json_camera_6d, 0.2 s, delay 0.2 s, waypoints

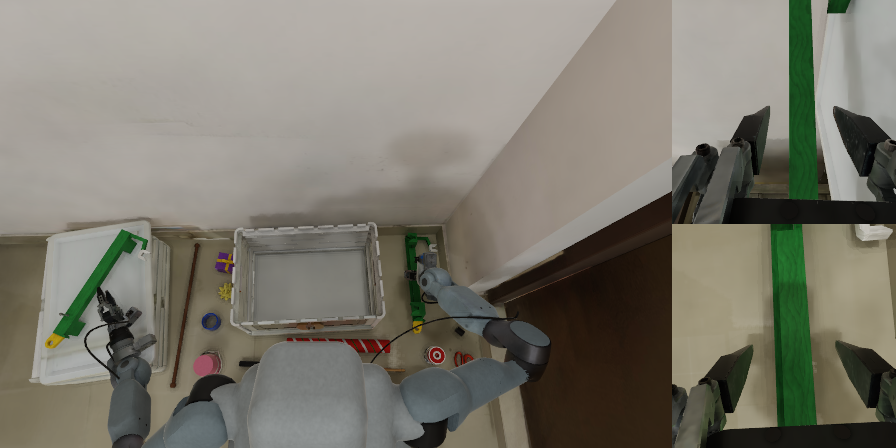R 321 200 1524, -1 4 100, 100 3 1, 69. L -771 225 1253, -51 -81 30, -5 38 92, 50. Camera 1568, 2 -37 -93
{"right": {"position": [0.321, 0.200, 1.524], "rotation": [0.029, -0.999, 0.042, 1.000, 0.029, 0.009], "gripper": 0.069}, "left": {"position": [-0.771, 0.225, 1.253], "rotation": [0.860, -0.451, 0.237, -0.054, 0.382, 0.923], "gripper": 0.050}}

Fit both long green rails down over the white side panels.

{"right": {"position": [0.320, 0.201, 1.561], "rotation": [0.028, -0.999, 0.046, 1.000, 0.029, 0.007], "gripper": 0.070}, "left": {"position": [-0.785, 0.205, 1.261], "rotation": [0.863, -0.444, 0.243, -0.055, 0.395, 0.917], "gripper": 0.050}}
